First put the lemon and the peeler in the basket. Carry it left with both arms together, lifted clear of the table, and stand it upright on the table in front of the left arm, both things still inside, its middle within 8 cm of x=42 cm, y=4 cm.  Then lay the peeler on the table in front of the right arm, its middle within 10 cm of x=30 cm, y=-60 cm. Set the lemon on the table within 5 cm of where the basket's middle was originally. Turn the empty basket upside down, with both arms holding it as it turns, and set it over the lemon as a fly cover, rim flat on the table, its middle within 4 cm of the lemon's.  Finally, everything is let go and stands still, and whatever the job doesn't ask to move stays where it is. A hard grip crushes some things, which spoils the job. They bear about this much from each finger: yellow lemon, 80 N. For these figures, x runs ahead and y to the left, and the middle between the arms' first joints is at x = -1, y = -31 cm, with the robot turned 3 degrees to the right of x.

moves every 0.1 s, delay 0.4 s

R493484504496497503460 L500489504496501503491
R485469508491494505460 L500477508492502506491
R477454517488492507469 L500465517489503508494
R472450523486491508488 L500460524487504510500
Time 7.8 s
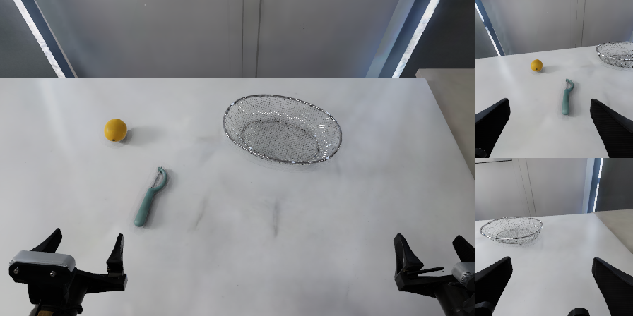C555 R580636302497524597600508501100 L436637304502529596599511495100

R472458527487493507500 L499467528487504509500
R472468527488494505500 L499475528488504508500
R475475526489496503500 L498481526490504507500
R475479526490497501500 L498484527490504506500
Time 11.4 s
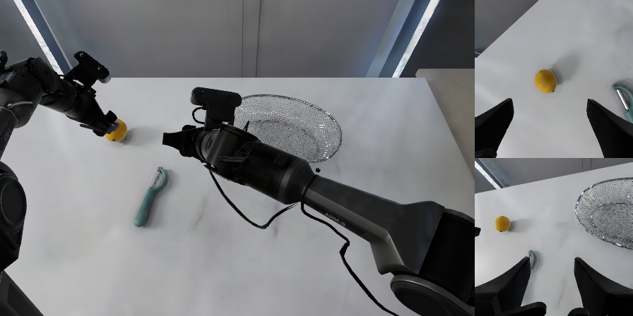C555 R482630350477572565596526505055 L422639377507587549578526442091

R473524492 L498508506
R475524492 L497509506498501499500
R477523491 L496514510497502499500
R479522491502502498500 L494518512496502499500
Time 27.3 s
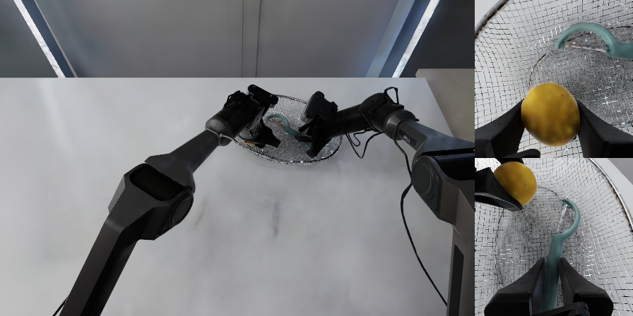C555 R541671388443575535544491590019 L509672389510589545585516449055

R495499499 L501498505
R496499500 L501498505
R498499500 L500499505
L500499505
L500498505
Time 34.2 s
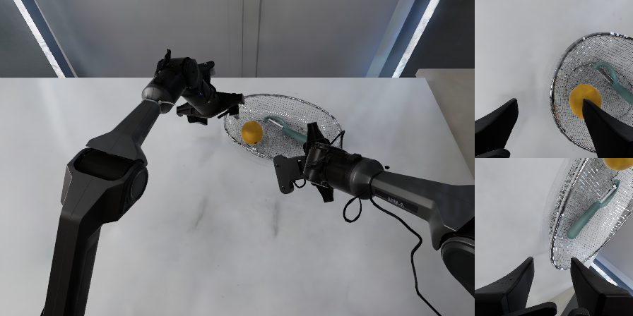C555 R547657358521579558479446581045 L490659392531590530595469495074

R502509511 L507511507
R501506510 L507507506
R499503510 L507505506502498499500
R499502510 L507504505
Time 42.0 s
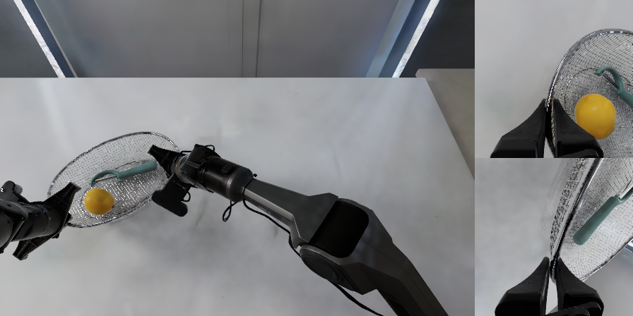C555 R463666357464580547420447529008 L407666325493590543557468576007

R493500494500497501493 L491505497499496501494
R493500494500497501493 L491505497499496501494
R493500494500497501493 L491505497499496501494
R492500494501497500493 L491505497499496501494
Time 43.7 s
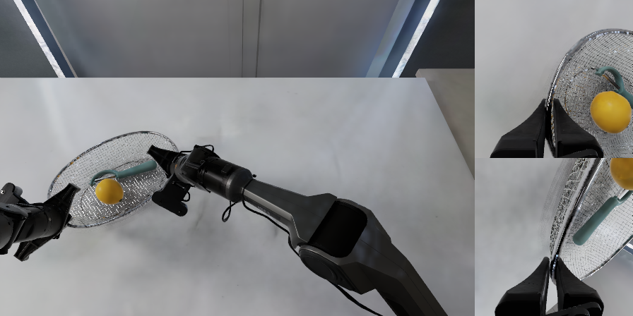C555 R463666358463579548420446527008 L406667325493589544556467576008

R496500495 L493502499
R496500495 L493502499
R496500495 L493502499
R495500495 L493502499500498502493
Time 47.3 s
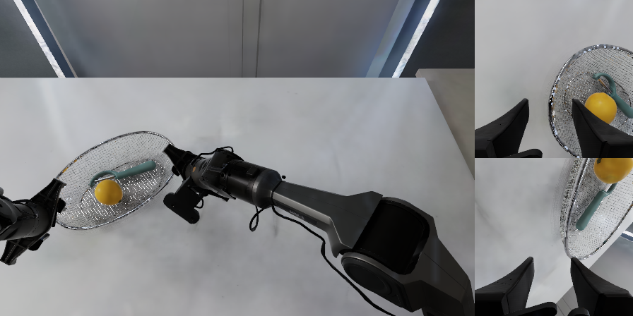C555 R474657349462579549428442538045 L405658321488591540544469584053

R539486509498517507500 L515491509495492496500
R543485508497519508500 L516494511493492496500
R536487508498516507500 L514495509494494497500
R539487508497518507500 L514496510494492497500
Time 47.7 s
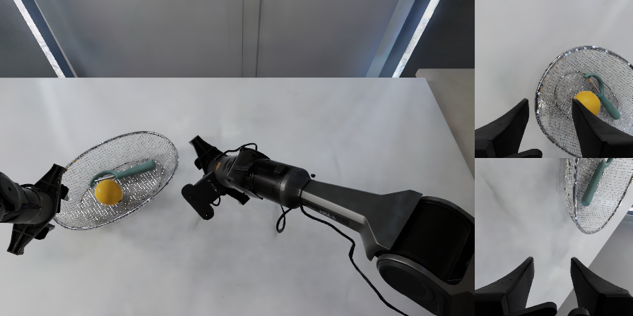C555 R486653349465578552441438552045 L408653324487593535533471590053

R542486507497519508500 L515498512494491496500
R536489507497516506500 L513498509494493497500
R538487507497517507500 L513498510494492497500
R542487506497519508500 L514498512493491496500
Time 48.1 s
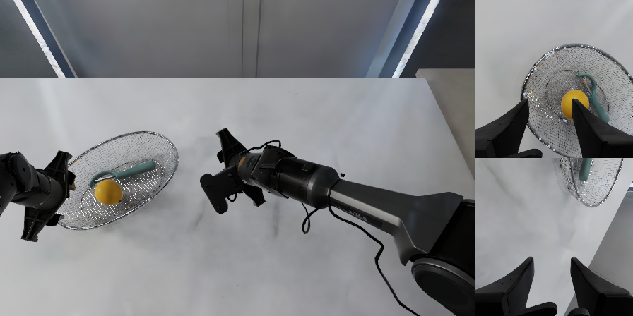C555 R496650350467577555455436563045 L412651328488595529522474594053

R535489505497516507500 L512498509495494497500
R537489506497518508500 L513498509494493497500
R541488505496520509500 L514498511494492496500
R534490504497517507500 L512497508494493497500
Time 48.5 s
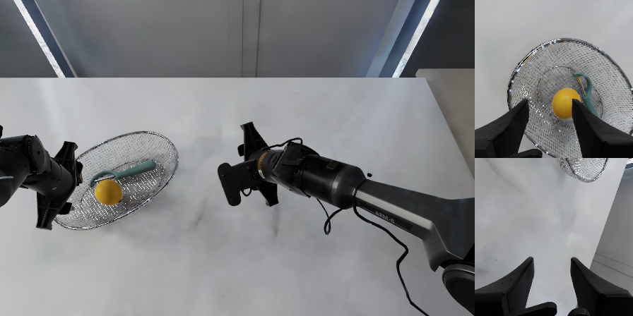C555 R507647350471577557471436571045 L415652332489597523510478597053

R537489504497518508500 L513497509494492497500
R542489503496520508500 L516497511494491496500
R536491503496517506500 L514497508495493497500
R539490503495518507500 L513497506495495497500
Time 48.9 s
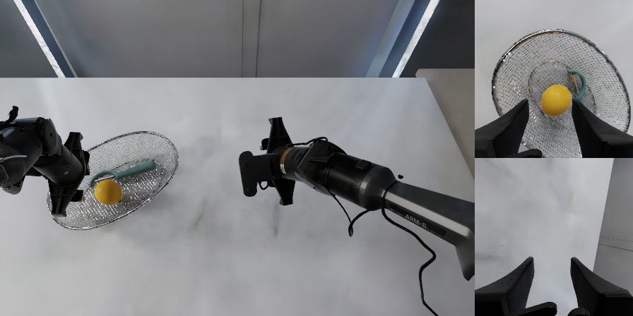C555 R517644350474576559489437577045 L418652337491598518499482598053

R543490502495519508500 L512497504495496497500
R537492501496517506500 L511497502496497498500
R540492501495518507500 L511497502496497498500
R543491501494520507500 L512496503496497498500
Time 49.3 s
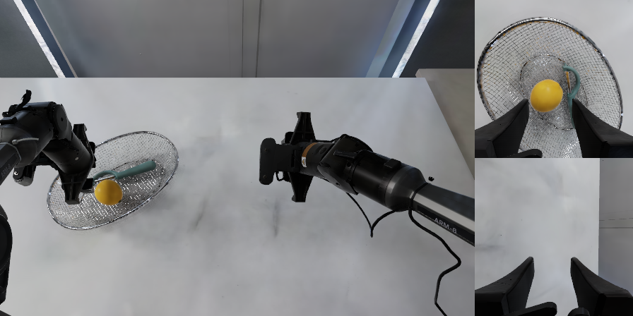C555 R526641350477576561506439579045 L420652342492599513488486598053

R537493501495517506500 L511496501496498498500
R539492499495517507500 L511496502496498498500
R543491499495519508500 L512496502496497497500
R537492499495516506500 L511496501496498498500
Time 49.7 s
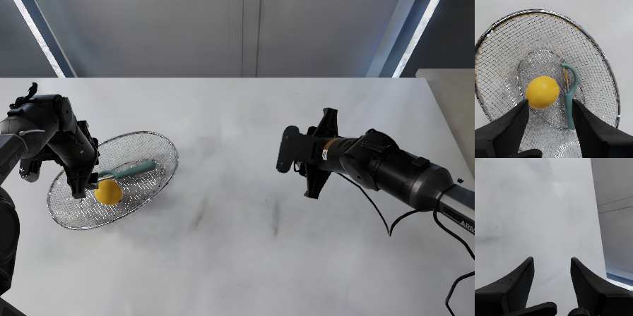C555 R536638350481577561524443579045 L422653345493599510482489598053

R539492498495517506500 L512496501496498498500
R542491498495518507500 L512496502496497497500
R537491499496516506500 L512496501497498498500
R539490498495517507500 L512496501497498498500
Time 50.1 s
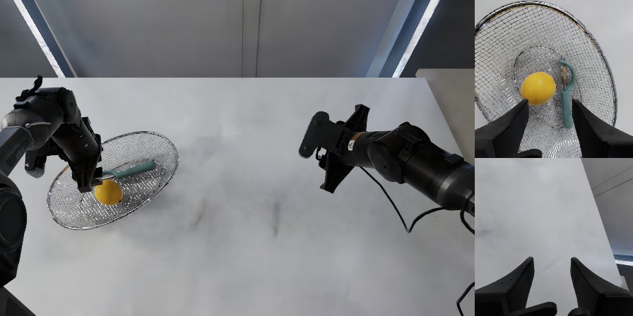C555 R547635351485578561542449575045 L423653347494600508477491597053

R542489498495518507500 L513496502496498498500
R538488499496516506500 L512496501496498498500
R539486500496516507500 L515497507497496497500
R542486499496517507500 L518499512498494496500
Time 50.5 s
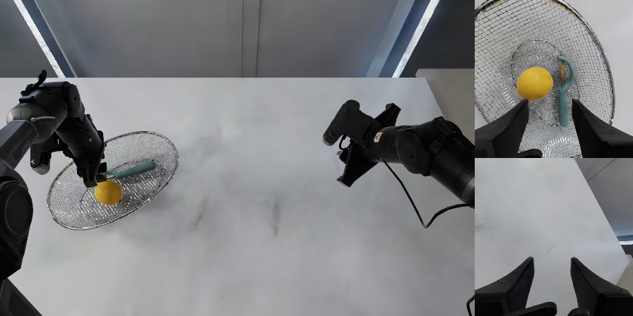C555 R557633350489579560557456569045 L425653349496600506472493596053

R540486499496516507500 L519499513499495496500
R542486498497514506500 L520502513498497497500
R544485498497513505500 L521505514497500498500
R538487497497510504500 L519505511497501499500
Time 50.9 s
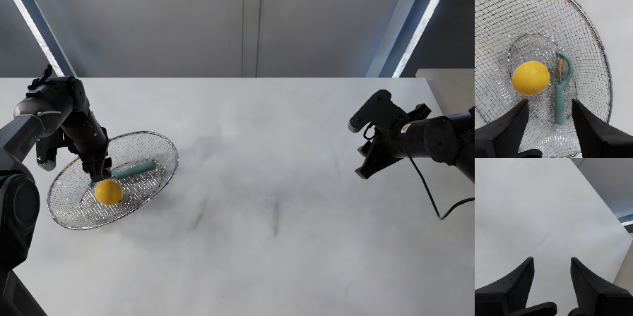C555 R568630350492581558572464560045 L426654352497600504467495594053

R536487497498507502500 L517507508497502499500
R533489497498504501500 L515508505496502499500
R526492498 L512505502497502499500
R523494498 L510505499497502499500
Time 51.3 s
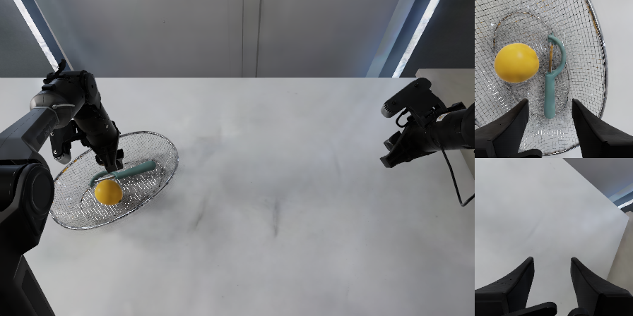C555 R580626350494583556582472550045 L430657359499600504462496593053

R521496498 L509505497497502500500
R521497498 L509505497
R519498498 L509504498
R517498497 L508502498
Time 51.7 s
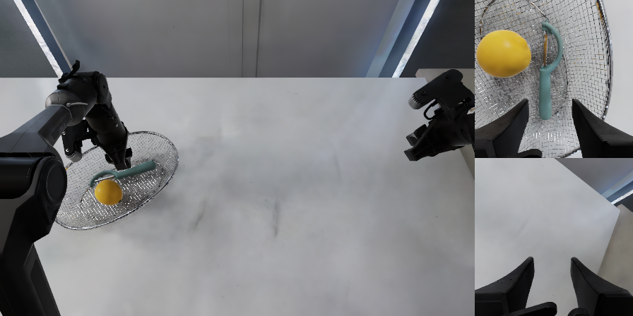C555 R588623350495582557584473547045 L433661361499600502462498593053

R515498497 L507502497
R514498498 L507502496
R514499498 L507503496
R514499498 L507503496
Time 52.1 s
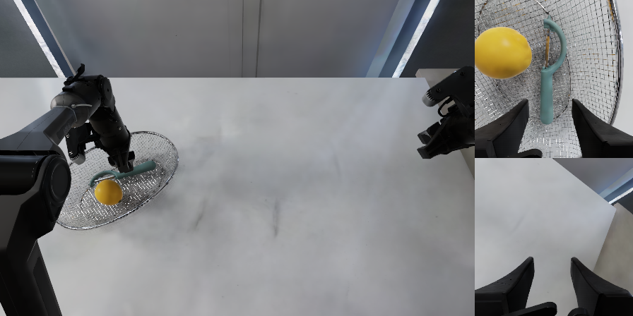C555 R593621350495582557584472547045 L433664361500600500462500593053

R511500497 L507501496
R508501497 L507499496
R506501498 L507497495
R506501498 L507496495
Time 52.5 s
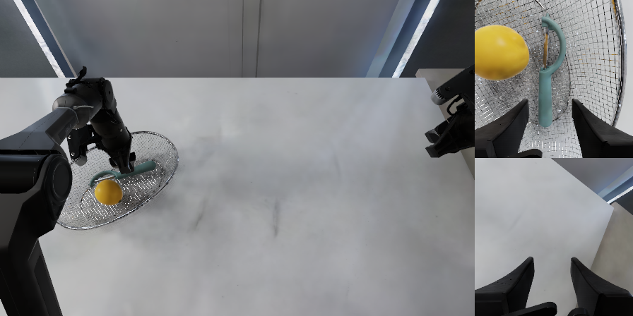C555 R596620350495582557584472547045 L433666362499600501462499593053

R506501498 L507496496
R506501497 L507496496
R506501497 L507496496
R506501497 L507496496
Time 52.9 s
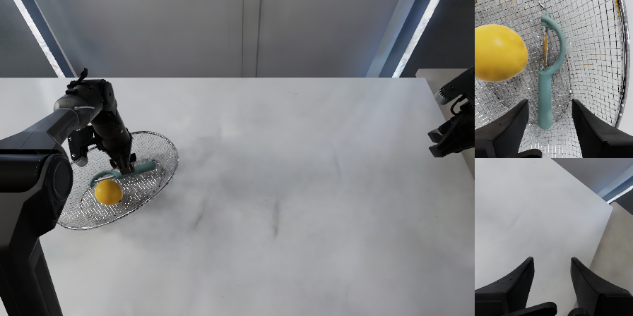C555 R597620350495582557584472548045 L433666362499600500462499593053

R506501497 L507496496
R506501497 L506496497
R505501498 L504496497
R504501499 L502497497
R502501500 L500497498
L500497498
L500497498
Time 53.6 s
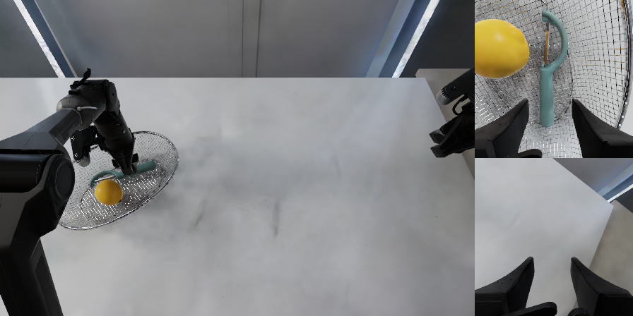C555 R598620349495583556584473547045 L435666362499600500463500593053

L500497498
L500498498
L500497498
L500498498
L500499498
hold
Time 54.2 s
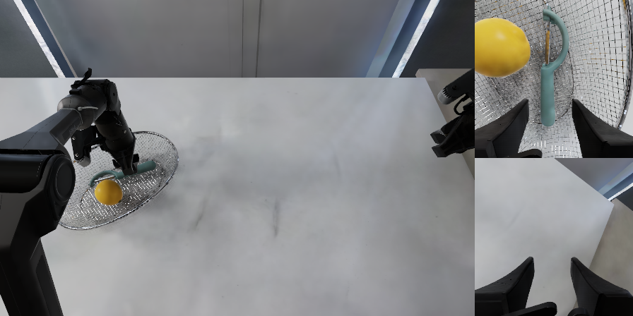C555 R598621349495583555584474547045 L435666361499600500464500593053

hold
hold
hold
hold
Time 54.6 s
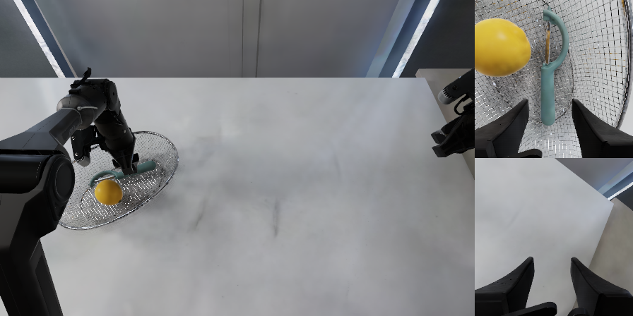C555 R598621349495583555584474547045 L435666361500600500464500593053

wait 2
L501507500
L501513500
L501516500
L501518502
L501517503
L501515503
L501514503
L501514503
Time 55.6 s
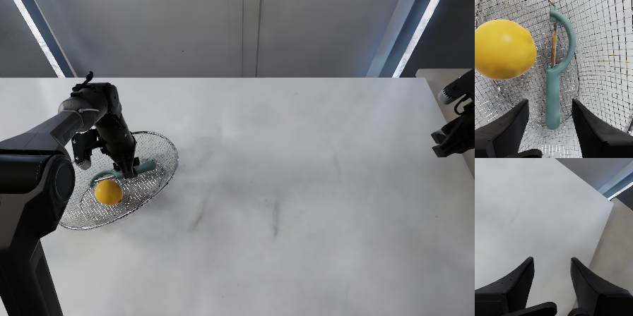C555 R598621349495583555584474547045 L435668360499600498464501593053

L501514503
L501511503
L501508503
L501506503
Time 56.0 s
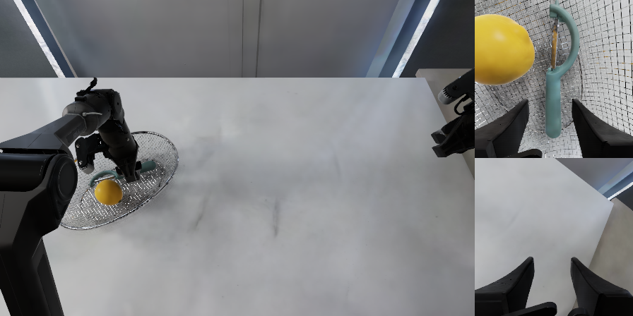C555 R598621349495583555584474547045 L436672359499600499464501593053

L500505503
L500505502
L500503501
hold
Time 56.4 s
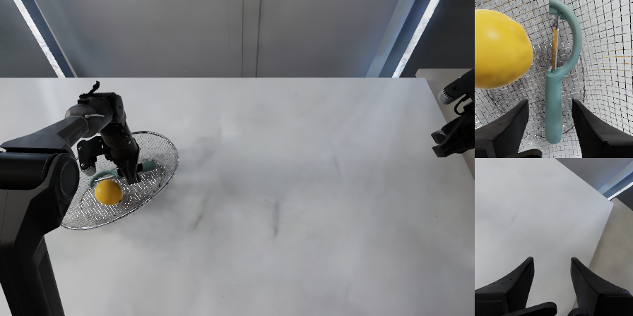C555 R598621349495583555584474547045 L436674360499600499464501593053

hold
hold
L500501501500499499460
L500501500499499499460
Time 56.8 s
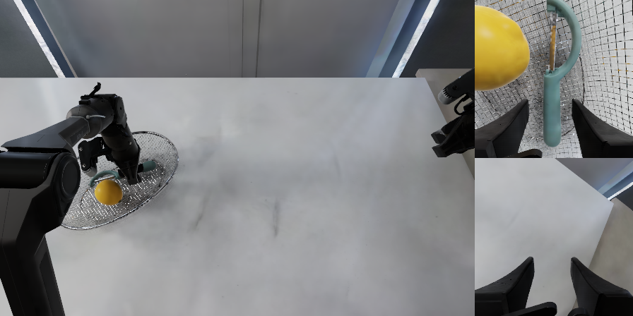C555 R598621349495583555584474547045 L436675360499600499464501593053

L500500500500499499461
L500499501500500500480
L500499502500500500480
L501499501500500500480
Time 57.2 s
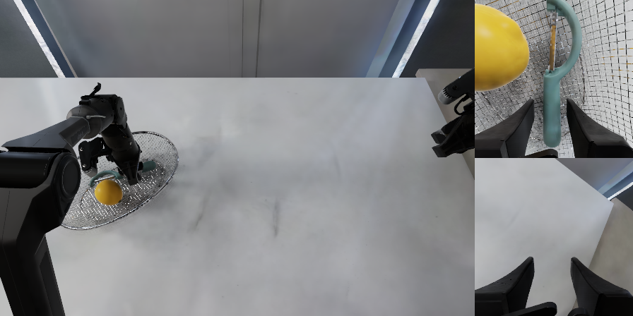C555 R599621349495583555584474547045 L436675360500600499464501593031

L500481501501502500490
L500464501501505499490
L501446501503511498490
L502433501506517498490
L509435497509520498490
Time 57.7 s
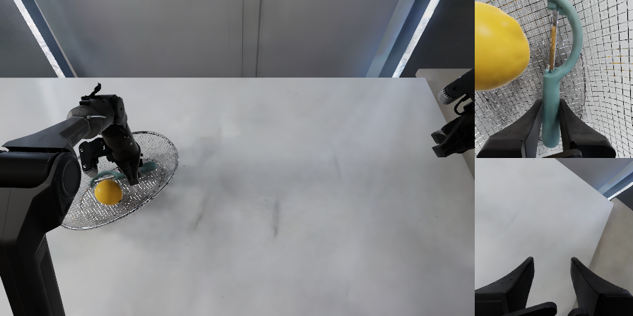C555 R599621349495583555584474547045 L436675360500600499464501593021

L515440494511521498490
L526456490509520498490
L535471486505519498490
L536483485503517498490
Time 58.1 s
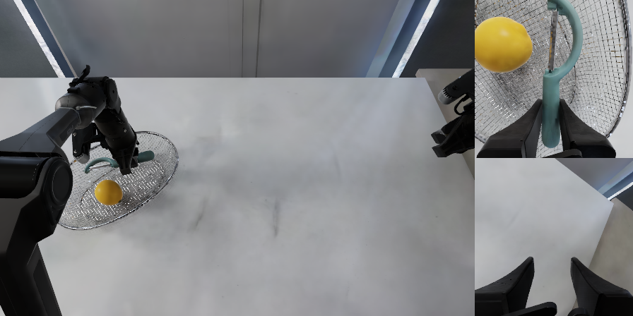C555 R599621349495583555584474547045 L437661360502600502475498597021

L537491484501517498490
L538495484500517498490
L534497487499515499490
L536498487500516498490
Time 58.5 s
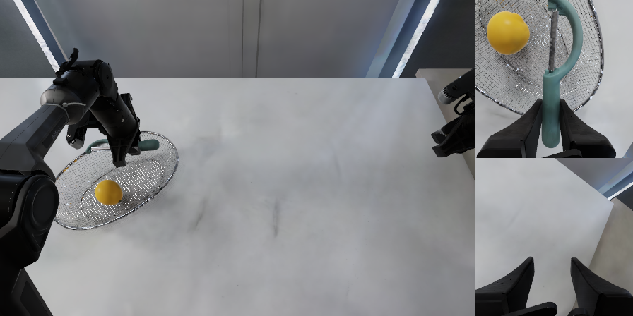C555 R599621349495583555584474547045 L445648358506599511495489599021

L538498486501517498490
L534498487501516498490
L536497487502516498490
L538497488504517497490
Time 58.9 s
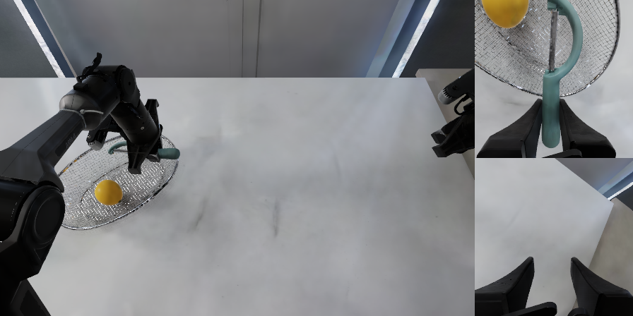C555 R599621349495583555584474547045 L457647354510599509512490599021

L536497490505516497490
L539498489506517497490
L540498489506518497490
L536497490505516497490
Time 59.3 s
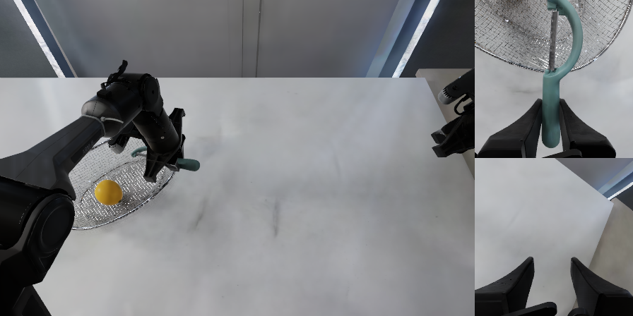C555 R599621349495583555584474547045 L468649348513599505529491595021

L538497490505517497490
L539497489505517496490
L536498490505516497490
L538500489505517497490
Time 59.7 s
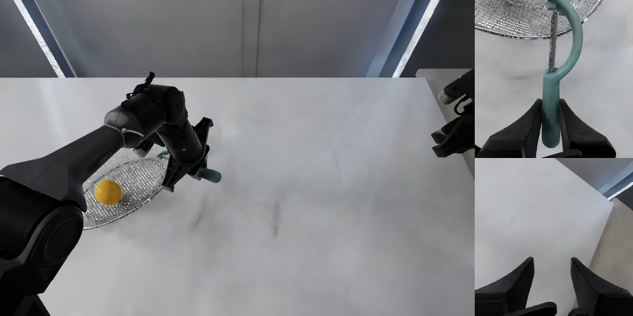C555 R599621349495583555584474547045 L481650344516598506546487588021

L540501489505517497490
L537501491505516497490
L539500491505517496490
L541498491505517496490
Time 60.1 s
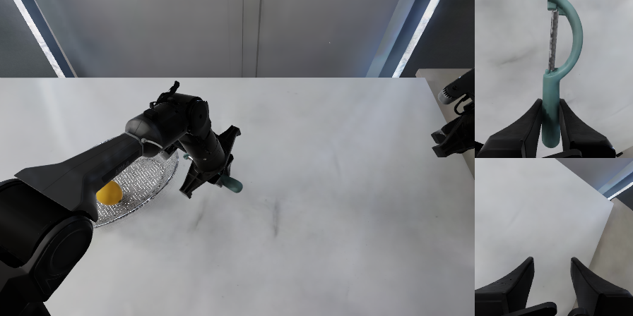C555 R599621349495583555584474547045 L493650340521598507560482578021

L539497492505516496490
L540497491505517496490
L542498491505517496490
L540498492505516496490
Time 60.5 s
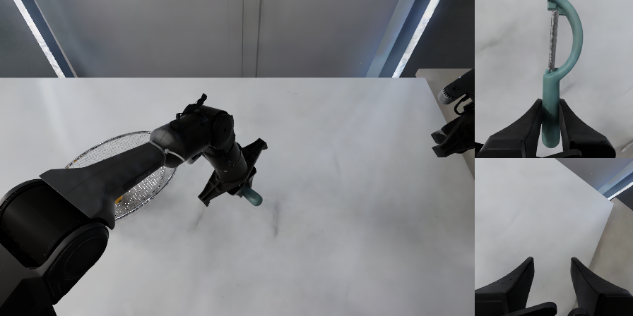C555 R599621349495583555584474547045 L504653335524597505573479565021

L541498491505517496490
L542497490505517495490
L541497490505516495490
L542497489505517495490
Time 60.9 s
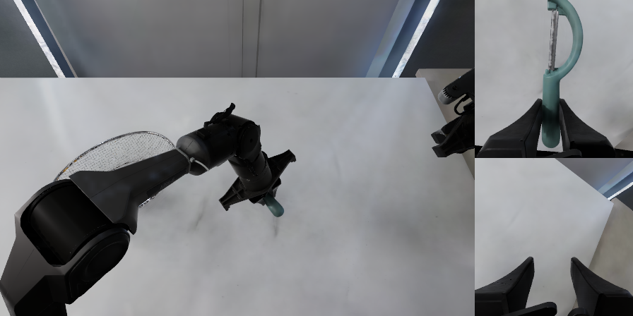C555 R599621349495583555584474547045 L516654331527596503583475550021

L544497489506517496490
L542496490505517496490
L542497488505517496490
L541497487504517497490
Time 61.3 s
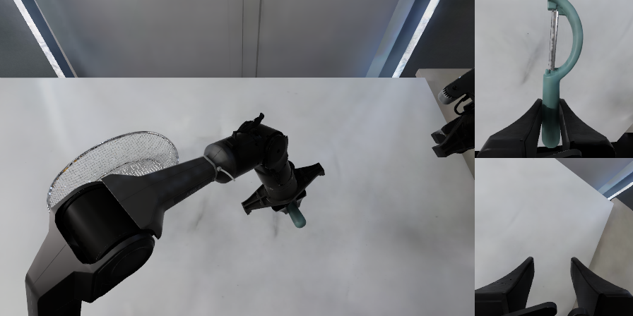C555 R599621349495583555584474547045 L529655326531595501589471534021

L540498486504516497490
L534497487503514497490
L529496489503512497490
L531499489503513497490
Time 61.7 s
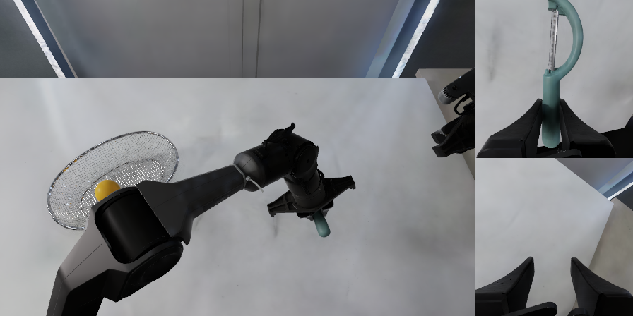C555 R599621349495583555584474547045 L542657323535594499593466516021

L536502488503515497490
L531503489503513498490
L526507489502510498490
L524510491502508498490
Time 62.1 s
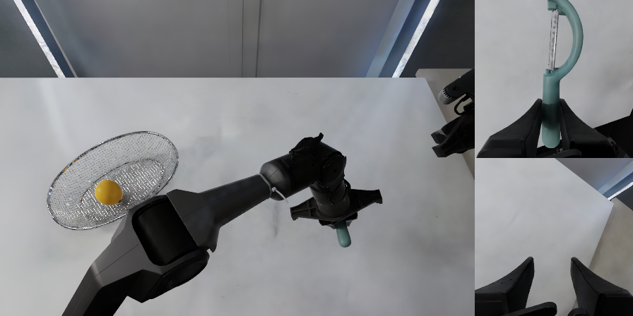C555 R599621349496583555584474547045 L554658319537593497593463502021

L522515493502505498490
L519518494501504499490
L512512496
L509510499
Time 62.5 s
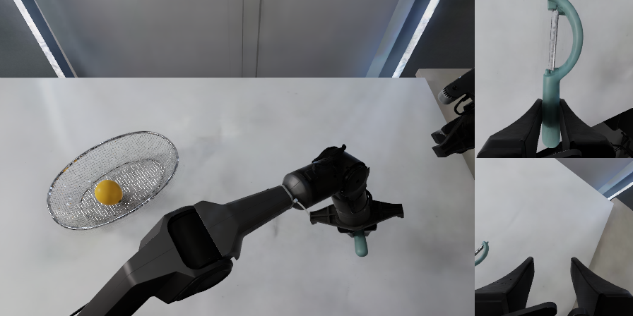C555 R599621349496583555584474547045 L563662315538592494592462490021

L505507501
L506506502502500498490
L506504502502500497490
L506504501502501497490
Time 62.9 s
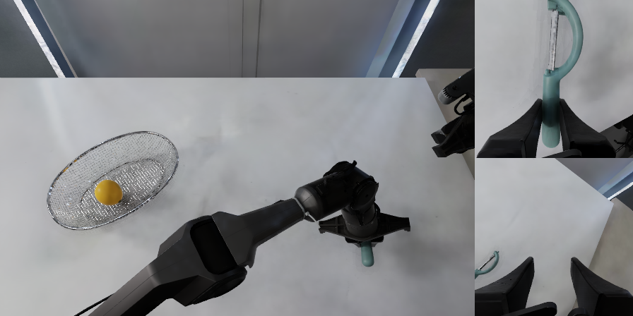C555 R599621349496583555584474547045 L568670313537593492592463487021

L505504501
L505504501
L505504501
L504503501
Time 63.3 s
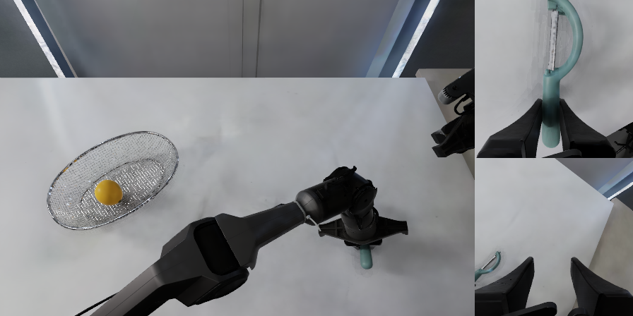C555 R599621349496583555584474547045 L569674313537593493592463487021

L504500501
L504498500
L503497500
L502498500
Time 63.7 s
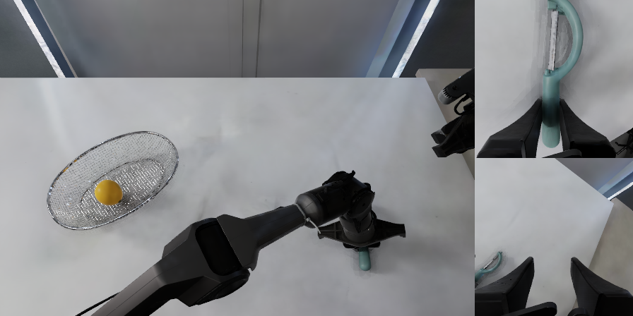C555 R599621349496583555584474547045 L569677313537593493592462487021

L502498500
L502498500
L502498500
L502498500
L502498500
L502498500
L502498500
L502498500
